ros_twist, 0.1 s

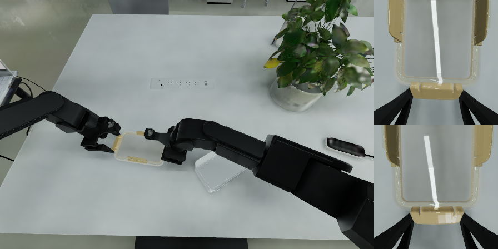R 424 89 37, 4 39 -92, 99 -15 -2, 63. L 453 288 40, -8 -40 -91, -99 14 3, 62. Base. Camera 221 27 593, 49 0 -87, 1 -100 0

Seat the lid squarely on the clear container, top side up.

right_twist: {linear: {x: 0.008, y: -0.021, z: 0.180}, angular: {x: 0.01, y: -0.04, z: 0.05}}
right_gripper: {position: 0.052}
left_twist: {linear: {x: -0.003, y: -0.019, z: 0.184}, angular: {x: -0.01, y: -0.03, z: 0.06}}
left_gripper: {position: 0.052}
cmd_vel: {linear: {x: 0.000, y: 0.000}, angular: {z: 0.00}}
